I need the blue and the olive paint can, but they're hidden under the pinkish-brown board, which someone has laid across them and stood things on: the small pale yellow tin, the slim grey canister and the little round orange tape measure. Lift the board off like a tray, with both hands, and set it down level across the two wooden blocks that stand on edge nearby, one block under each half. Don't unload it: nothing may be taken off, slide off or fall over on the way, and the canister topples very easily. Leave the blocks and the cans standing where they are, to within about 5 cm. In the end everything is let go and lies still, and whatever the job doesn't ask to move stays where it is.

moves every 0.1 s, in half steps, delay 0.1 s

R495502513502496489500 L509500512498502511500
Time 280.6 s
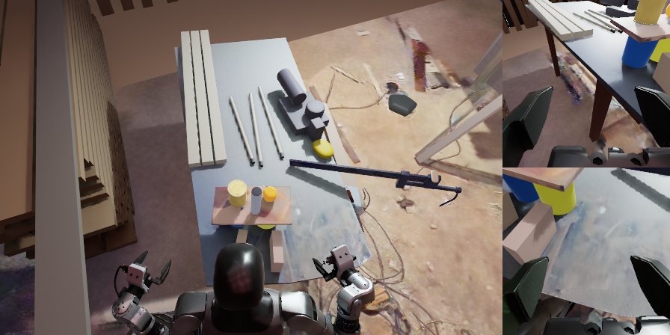C557 R567737318464559572590503542082e570734255 L431739316534525591594497465082e447748253

R490506527504492479500 L520498526496504521500
R479510554513484456493 L542498552499510541494
R471514572522480442493 L558500569502512557494e481494506
R461516582536476431492e502502510 L571502579513516567491e485494505
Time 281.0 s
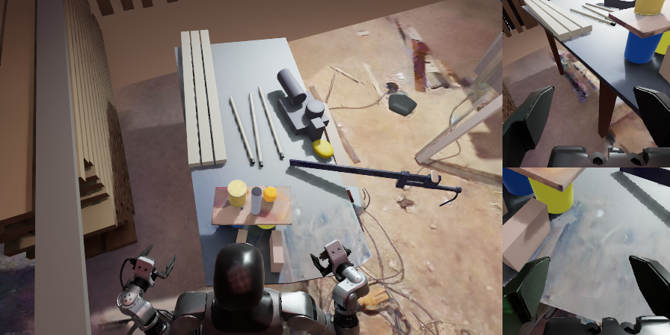C557 R564739324469561573587488547077e571734257 L435739322533531589592512462078e446748254

R457516583546474429495e499498496 L577502579519520569494
R450512581554468429492 L579504579532522569492
R448508579561464431494 L578504575538526571495
R448508573563458435492 L579506571546532570492
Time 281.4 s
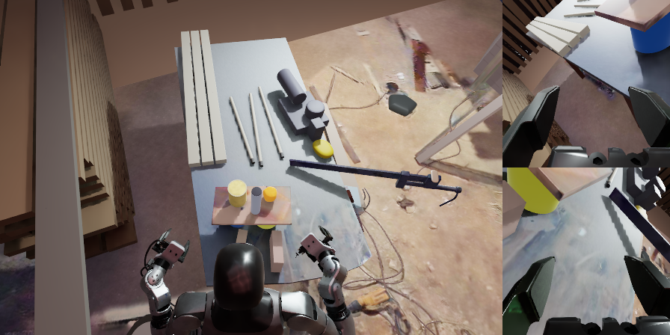C557 R558742339482550584565442549068e571734258 L447740336529533590574552458068e444748256

R447508567564452437495 L577510569550536569494
R450506560565442443492 L574514566555544564492
R451506556565434449494 L573516560558550561495
R457506546559424462493 L566518551559560555493
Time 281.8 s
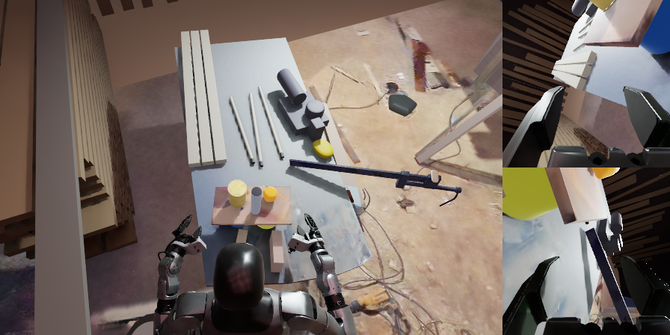C557 R552743350474527593530411534059e572734261 L457740347535520592542584466059e442748261

R464506541556416473495 L561520546560566548495
R478512523538426486500 L546520531546558533495
R490518508521440495500 L532522517531546520500
R499520494504466499500 L517514502514526509500
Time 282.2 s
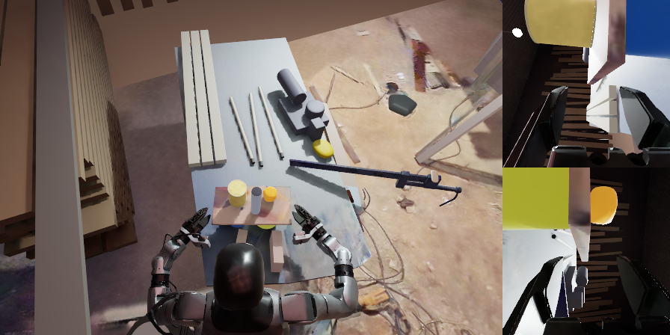C557 R544741360433500574500400501052e575730283 L468742357565502576504600494051e435745277

R504516491498486498500 L506506499507512503500
R502504491 L502496500
R500490502 L498490502
R499484504 L499488504
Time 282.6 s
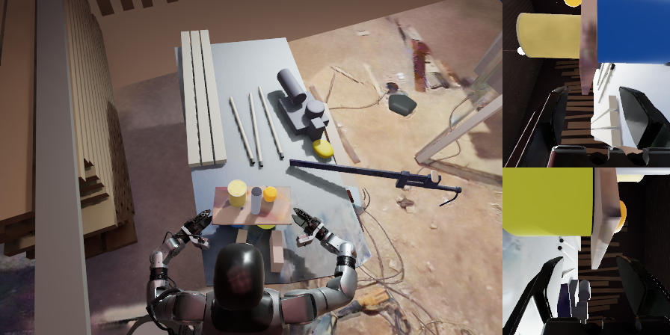C557 R544745359426502567500400503052e574728289 L470745357571502570500600497050e434744281

R499484504 L499486504
R499484504 L499486504
R499484504 L499486504
R499484504 L499486504
R499484504 L499486504
R499484504 L498486502
R499484504 L499486504
R499484504 L498488502
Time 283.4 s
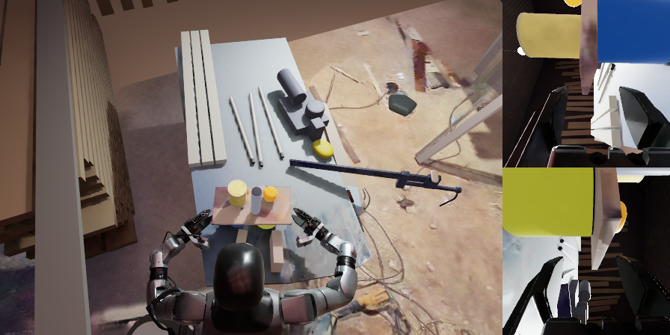C557 R544745359426502567499400503052e574728289 L470745357571502570500600497050e434744281

R501484506 L498488502
R501486504 L498490502
R501486504 L498490502
R501488504 L498490502
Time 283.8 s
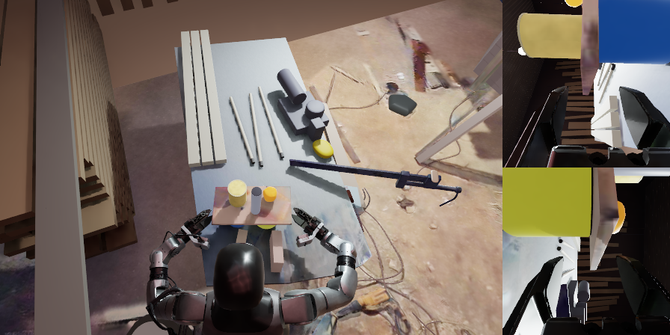C557 R544745359425502567499400502052e574728289 L470745357571501570501600497050e434744282

R501488504 L498490502
R497488507502500502495 L503490505
R492486512502500502495 L506490509
R483484518502500502491 L516490515502498500491
R477482524505500503493 L523494520500498500491
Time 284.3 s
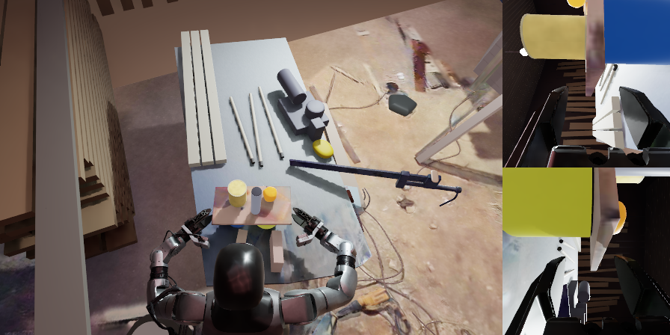C557 R544745359425503566499400502048e574728290 L470744358571500570501600499050e434744282

R471484527505498503490 L528494525500498500488
R470484529505498503492 L529496528500500502492
R477490526502500502489 L526498525500500502489
R482492520500502500492 L519502520500498500492
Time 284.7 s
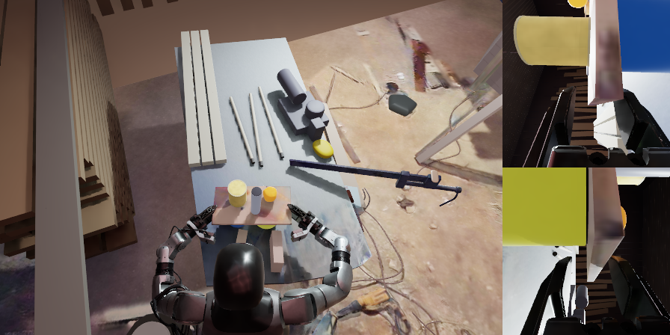C557 R539744364424501565500400501033e572729293 L476743362571500570501600499033e437745286

R489490515502502500469 L510502510500498500469
R494484510503500503472 L503498505500500500472
R495494505502498500487 L501498504500500500486
R497498503500498500490 L500500502498500500490
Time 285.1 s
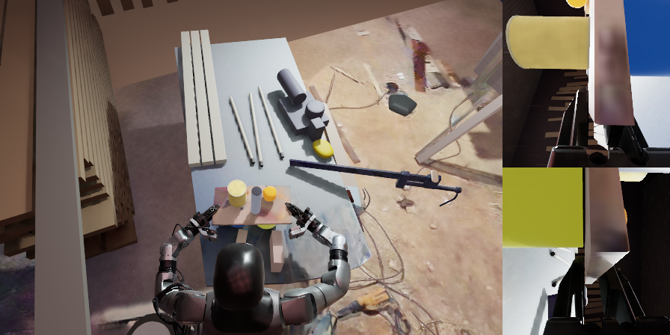C557 R537743366425500566500400500011e571729294 L477743364571500571501600499011e438745287

R496498501500500500490 L500500502498500500490
R496498501500500500490 L500500502500500500490
R497496503 L500498502
R497494503 L500498502
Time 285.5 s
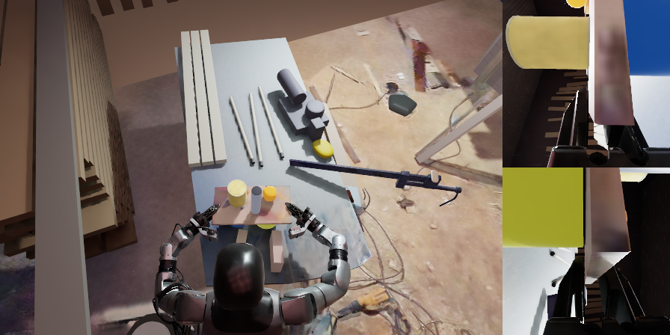C557 R537743366425500566500400500011e571729294 L477743364571500571500600499011e438745288

R497486503 L500490502
R497478503 L500482502
R496468501 L502472500
R496460501 L502462500
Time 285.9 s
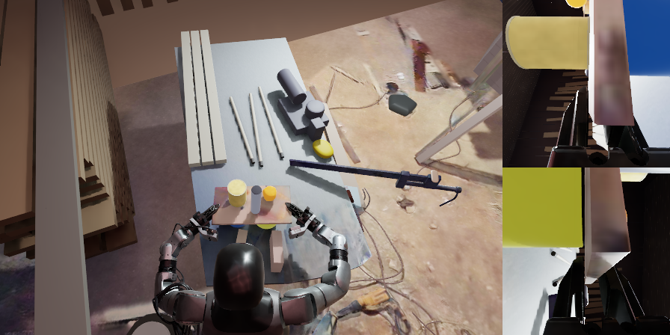C557 R537743366425501566500400502011e571729294 L477743364571501571500600498011e438745288

R497454503507498503490 L500456502506500499490
R495448505509498502490 L498452502508500498490
R495456505509498502490 L498460502508500498490
R495460503509498502490 L499462504510500498490
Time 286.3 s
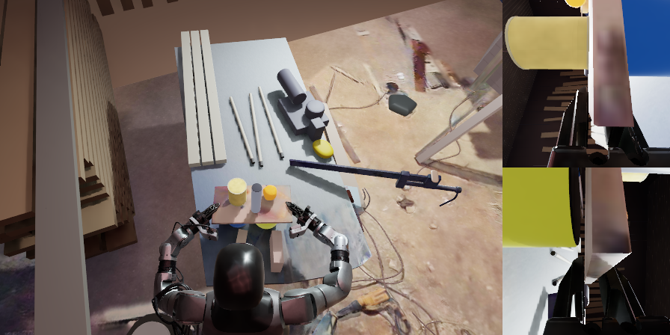C557 R537740365426503567499400504011e572729293 L477740364571503571499600496011e438745287

R497468503509498502490 L501470504508500498490
R497470503509498504490 L501472504508500498490
R497472503509498504490 L500474502508500498490
R497472503507498503490 L500476502508500498490
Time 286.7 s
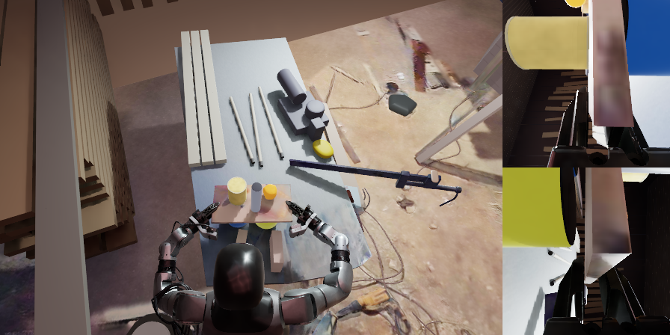C557 R537739365426503567499400503011e573728293 L477739364571503571499600496011e438745288

R497472503507498503490 L500476502508500498490
R497472503507498503490 L500476502507500496490
R497474503507498503490 L500478502507500496490
R497474503509498502490 L500478502508500498490
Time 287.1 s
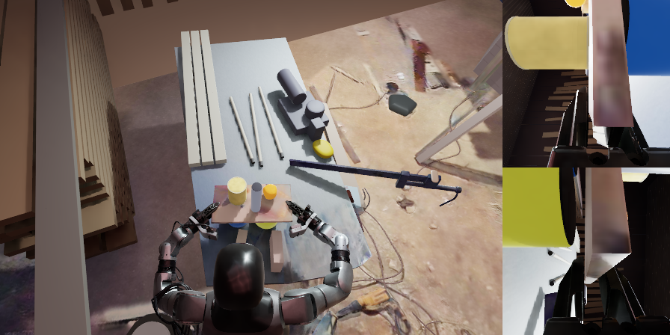C557 R537739365426503567499400503011e573728293 L477739364571503571499600497011e438745288

R497474503509498504490 L500478502508500498490
R497474503507498503490 L500478502508500498490
R497474503507498503490 L500476502507500496490
R497474503507498503490 L500478502505500497490
R497474503507498503490 L500478502505500497490
R497474503507498503490 L500480502505500497490
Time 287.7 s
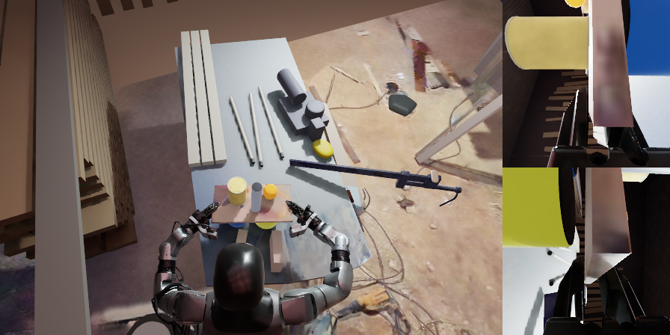C557 R537739365426503567499400503011e573728293 L477739364570503571499600497011e438745288

R497474505507498503490 L500480502505502497490
R497476503507498503490 L500482502505502497490
R497482503507498503490 L498484502
R498484500505498503490 L498486502
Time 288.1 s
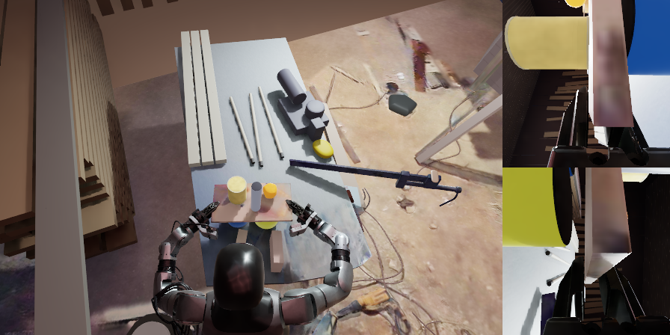C557 R537737366425503567498400502011e573728293 L477738364570502571499600498011e438745288

R498484500 L500484502
R498486500 L500486502
R498486500505500503490 L500486502
R498486500 L500486502
R498484502505500503490 L500486502
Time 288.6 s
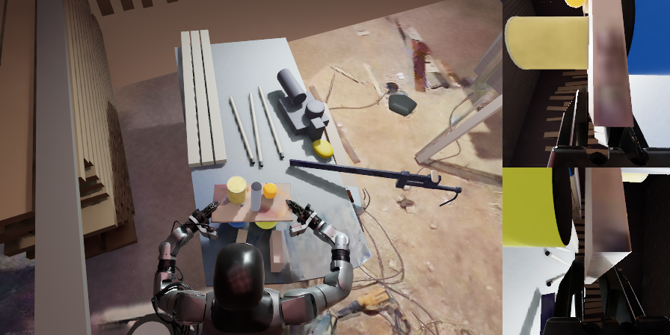C557 R537737366425502566498400502011e573728293 L477738364571502571500600498011e438744288

R497484503 L500486502
R497486503 L500486502
R497486503 L500488500
R498488502 L500490500
R498488500 L500490500
R498488502 L500490500
R497488503 L500490500
R498488502 L500490500
R498488502 L500490500
R496488501 L500490500
R498488500 L500490500
R498488502 L500490500
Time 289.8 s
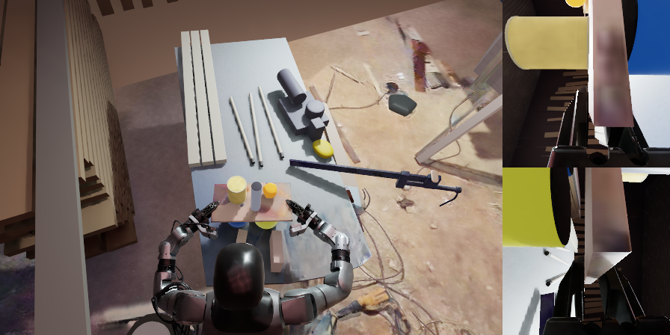C557 R537737366425502567499400501011e573728293 L477737364571502571500600498011e438744288

R498490502 L500492500
R498490500 L500494500
R498492500 L500496500
R498492500 L500496500
R498492500 L500496500
R500492498 L502496498
R501492494 L503496493
R503492477 L505496476
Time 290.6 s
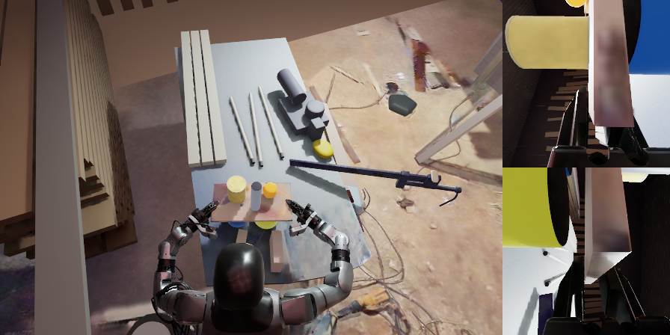C557 R537736366425501567499400501011e573728293 L477737364571501571500600498011e437744288

R504492460 L506496462
R507490437 L509496439
R510486424 L512492424
R511484410504502501490 L515490409504502499490
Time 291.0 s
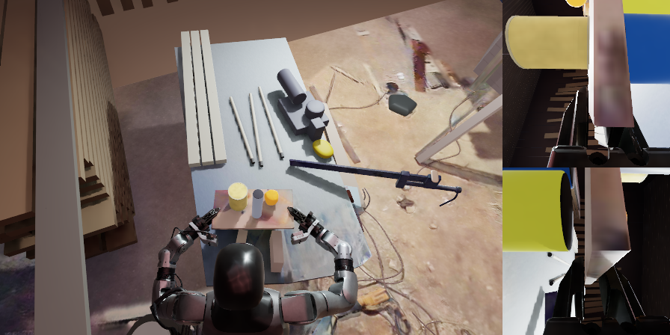C557 R539738357425502567500400502011e576728283 L479738356571502570500600498011e437746280

R513480401506502501490 L515486402
R514480405506502501490 L516486404506502499490
R513482411508502500490 L515488411506502499490
R511492430508502500490 L513498428506500499490
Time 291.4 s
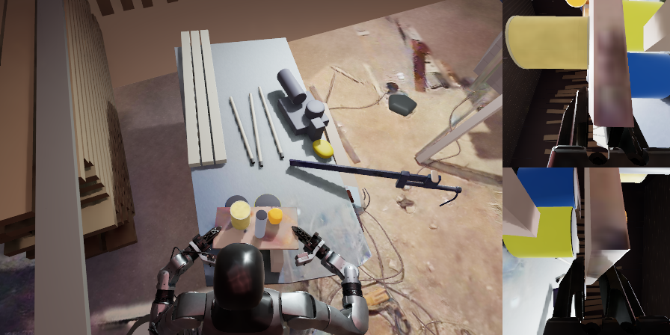C557 R541737341426502567500400503011e578726267 L481737340572502569500600497011e438747266

R510500443506502499490 L512508442
R507514466 L508522463
R504526481 L505532478502502498490
R502536491500502498490 L504544489
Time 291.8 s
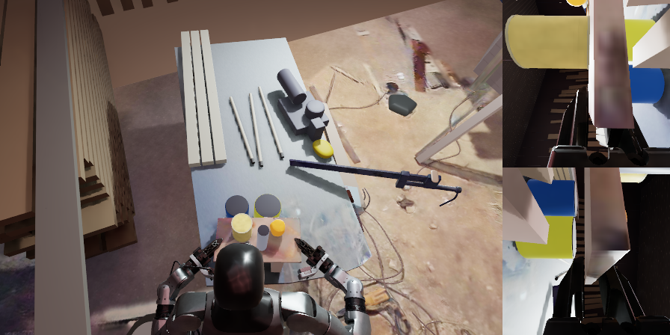C557 R542737330427500568499400499011e577724257 L482738330572499569501600501011e442746255

R503544493 L502552491
R505546493 L505552493493500497490
R505544495495502497490 L505552493493500497490
R505538495495502497490 L505546495493500497490
